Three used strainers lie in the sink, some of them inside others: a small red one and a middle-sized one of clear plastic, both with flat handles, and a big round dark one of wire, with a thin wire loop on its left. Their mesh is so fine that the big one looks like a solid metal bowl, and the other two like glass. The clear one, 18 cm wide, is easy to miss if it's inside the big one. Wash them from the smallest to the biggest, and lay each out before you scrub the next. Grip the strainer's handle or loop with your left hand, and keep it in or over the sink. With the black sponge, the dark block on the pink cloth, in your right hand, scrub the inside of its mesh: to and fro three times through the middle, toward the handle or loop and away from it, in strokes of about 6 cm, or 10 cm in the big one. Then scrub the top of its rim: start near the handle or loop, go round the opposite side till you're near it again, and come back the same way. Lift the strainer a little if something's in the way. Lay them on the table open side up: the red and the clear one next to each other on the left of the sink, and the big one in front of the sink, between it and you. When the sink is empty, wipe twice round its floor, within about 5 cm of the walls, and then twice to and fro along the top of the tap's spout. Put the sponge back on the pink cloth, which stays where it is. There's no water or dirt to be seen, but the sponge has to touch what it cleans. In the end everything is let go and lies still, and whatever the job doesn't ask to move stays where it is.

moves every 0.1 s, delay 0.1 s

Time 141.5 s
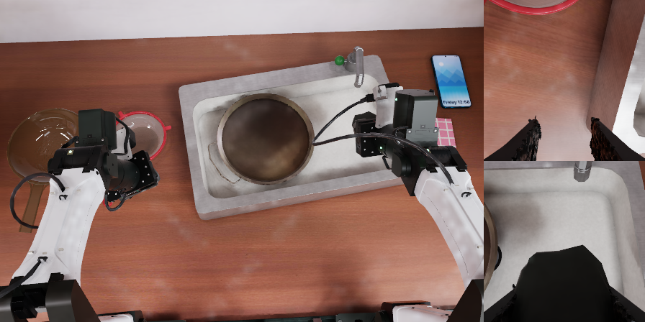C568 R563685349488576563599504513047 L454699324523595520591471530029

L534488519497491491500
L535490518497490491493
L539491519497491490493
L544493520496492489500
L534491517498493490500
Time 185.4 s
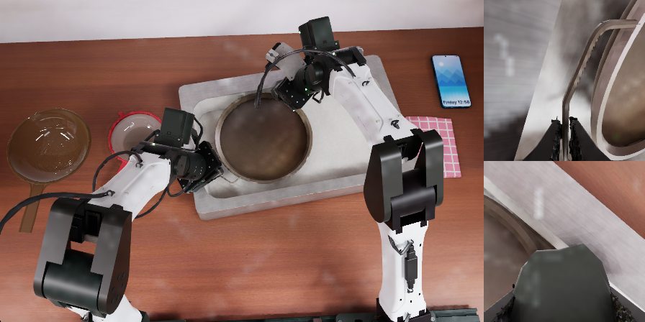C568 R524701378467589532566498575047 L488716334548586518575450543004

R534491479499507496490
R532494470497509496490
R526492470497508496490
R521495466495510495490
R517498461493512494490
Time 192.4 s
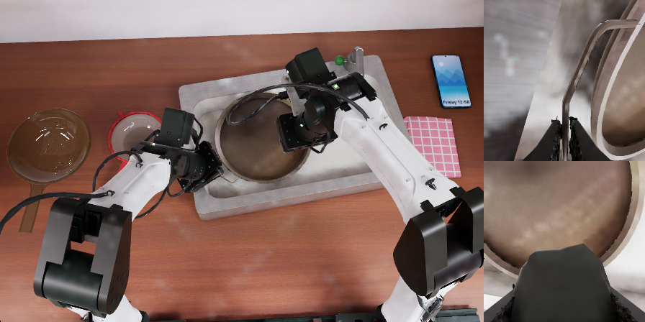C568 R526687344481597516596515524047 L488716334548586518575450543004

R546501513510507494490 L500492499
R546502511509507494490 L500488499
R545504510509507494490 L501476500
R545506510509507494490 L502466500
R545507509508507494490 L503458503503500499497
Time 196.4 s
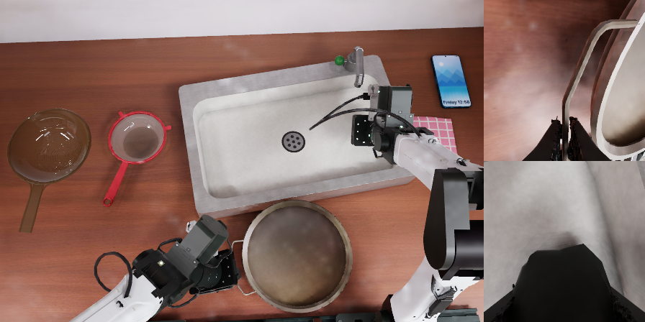C568 R572714364501584554600501496047 L499716277550587501586450512004

R503513491496501498490 L502509495
R503513491496501498490 L502509495
R503512492497501498490 L501506495
R503512491497501498490 L502504495
R503513491497501498490 L502502496
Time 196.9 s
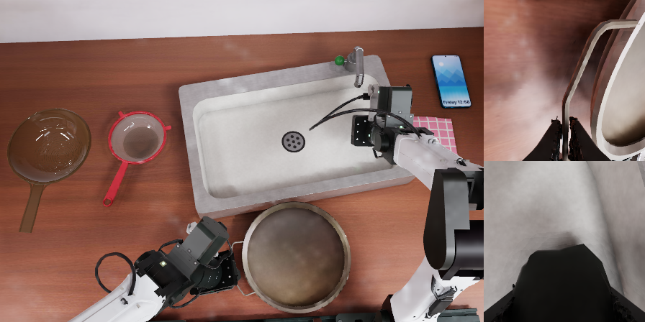C568 R572714364501584554600501496047 L499718277550587501586450512004

R503512491497501498490 L502502496
R503512491497501498490 L502502496
R503512491497501498490 L502502496
R503512492497501498490 L502502496
R503512492497501498490 L502502496
R503510493497501498490 L502502495
R502509494497501498490 L501502495
R502509494497501498490 L501501496
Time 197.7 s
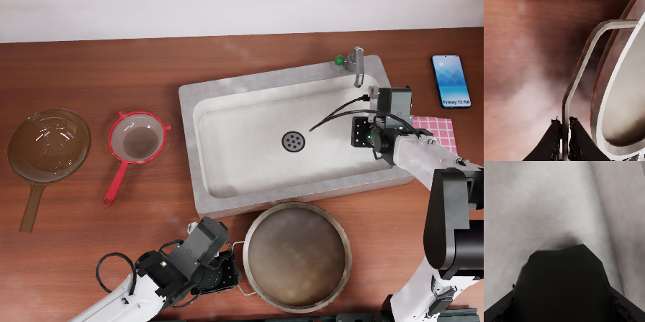C568 R573715364501584554600501496047 L499718277551586501585450512004

R502509494497501499490 L500501497
R501509494 L500501497
R501509494 L500501497
R501509494 L500501497
R501509494 L500501497
R501509494 L500501497
R501508494 L500501498
R501506495
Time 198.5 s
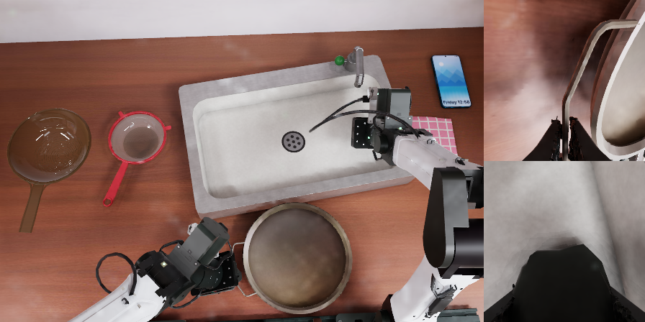C568 R573716363502585553600500496047 L499718277551586500585449513004

R500504497
R500503498
R500503498
R500502498
R500502498
R500502498
R500504498 L500501499500500500509
R500507498
R500508498 L500501499500500500514
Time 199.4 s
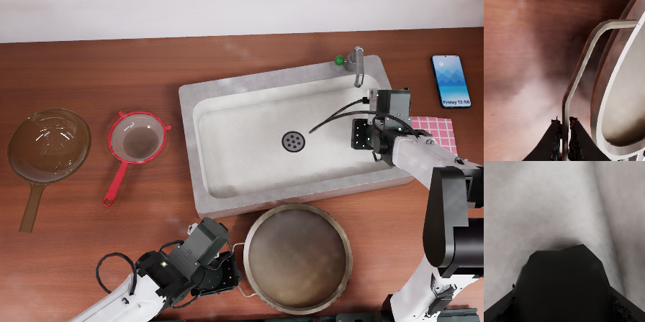C568 R573716363503585552600500495047 L499718276551586500585449513004

R500510498 L500500499500500500506
R500509495497499499490 L499500500500499501506
R500508493495499499490 L499499501
R502506485488498500490 L497490502501499501508
R503502478481497500490 L495482502501499501506
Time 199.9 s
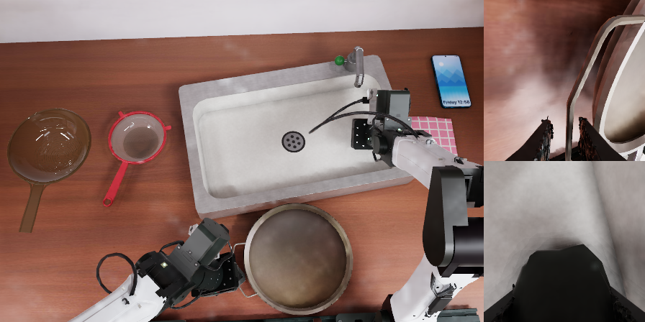C568 R573716363503586551600500495047 L499719275551586498585449513017

R504501475478497500490 L492467506
R505501476479497500490 L491455511505499498500
R503502483485497501490 L493458514507499497500
R503503486485496501490 L488461516510500500500
R503503483482496501490 L479463516511500504500
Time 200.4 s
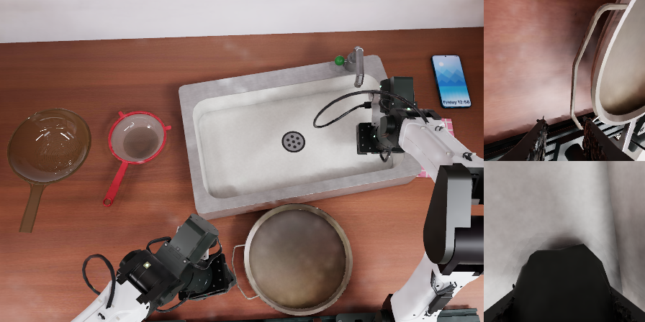C568 R575716355503596527600497498047 L494709273549587495586452516021

R503504487485497501490 L482469517511500503500
R494504487487496500490 L478473524516499507500
R486504483486494500490 L469477525517498512500
R473505483489492500490 L466478528519497515500
R461505487493491500490 L467479529520498515500
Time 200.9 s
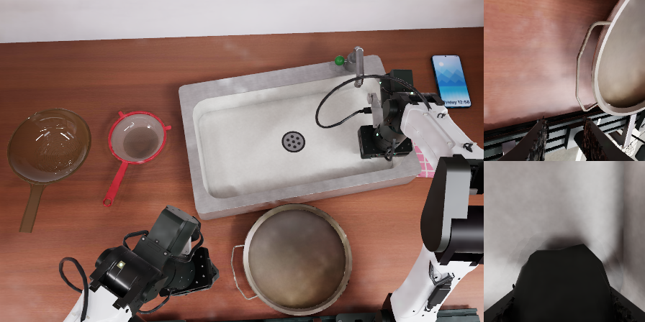C568 R575716349503600507600496502047 L485700276543590503589457514021

R454506488495490502490 L468482526518498515500
R447506487496490504490 L467483524517497516500
R444506485496491505490 L467482524517497516500
R445506482495492505490 L467481524517497516500
R446506481495493505490 L465481523517496516500
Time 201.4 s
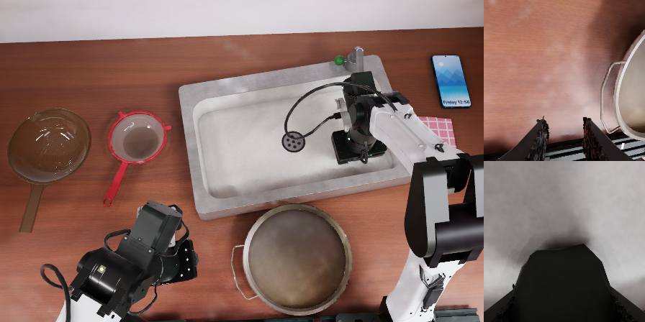C568 R559716346507600506598492516047 L476696283528594519595470510021

R447506481496494505490 L464480523516496517500
R448506482496494505490 L465480522516496517500
R447506482496494505490 L465479521516496517500
R448506482497494505490 L463480520515496517500
R447505484498495505490 L463478521515496517500
